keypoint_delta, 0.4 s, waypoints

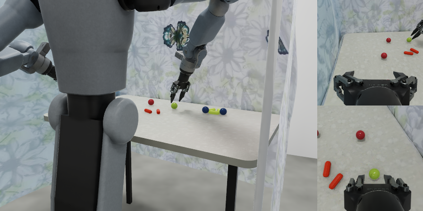R 88 302 1384, -25 90 35, 81 0 59, 51. L -375 216 1280, 55 57 61, 76 -2 -65, 103. Camera 350, 0 23 97, 100 0 0

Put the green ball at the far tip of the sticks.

R497527509495499500503500504
